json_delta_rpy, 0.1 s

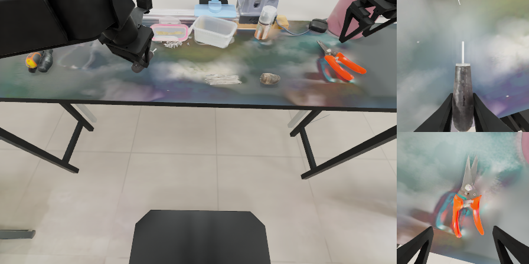R 675 -389 90, 8 3 -100, 36 -93 0, 77. L 598 171 52, 25 -8 -96, -38 -93 -2, 25. Base. Camera 219 24 363, 49 -1 -87, 1 -100 2

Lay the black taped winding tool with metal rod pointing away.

{"right": {"grip": 0.78}, "left": {"position": {"x": 0.3, "y": 2.4, "z": -0.7}, "rotation": {"roll": 0.2, "pitch": -0.1, "yaw": 4.2}, "grip": 0.00}}
